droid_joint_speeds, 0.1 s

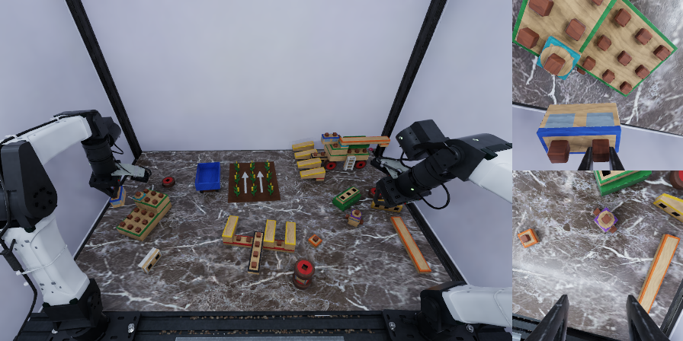R joints 19 64 65 -66 0 0, 241 -329 201, 39 12 -91, 27 -96 0, 43. L joints 3 104 92 -79 -9 78, 326 452 145, -3 14 -99, -96 -29 -1, 13. Camera -179 3 660, 76 1 -65, 0 -100 -1

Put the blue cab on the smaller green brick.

[0.00, 0.00, 0.00, 0.00, 0.00, 0.00, 0.54, -0.38, 0.49, 0.75, -0.15, -0.03, 0.79, 1.00]
